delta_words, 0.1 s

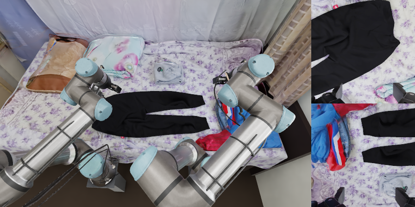R 347 649 549, 2 87 49, -100 0 4, 88. L -256 745 597, 7 92 39, -91 -10 39, 88. Camera 1071, 0 83 55, 100 1 0

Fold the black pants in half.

L right 87 down 87 near 27 tipnear 3 cw 17 tipleft 7
